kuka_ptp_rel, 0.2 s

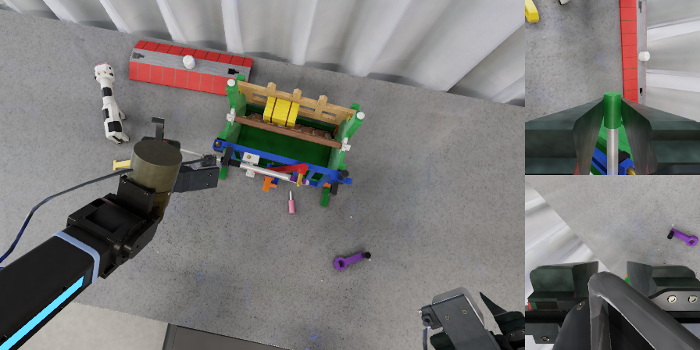R joints -12 60 37 -26 -1 -58, 290 -316 258, 65 -12 -75, -52 66 -55, 36. L joints -17 112 59 2 -22 80, 458 185 163, 67 18 -72, 74 -6 67, 17. Camera 311 -16 768, 21 3 -98, 18 -98 1

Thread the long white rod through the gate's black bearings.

R: GRIP(36.9)
L: PTP_REL {A1 -1.63, A2 0.21, A3 -0.45, A4 1.37, A5 -1.10, A6 -1.17}
L: GRIP(0.0)
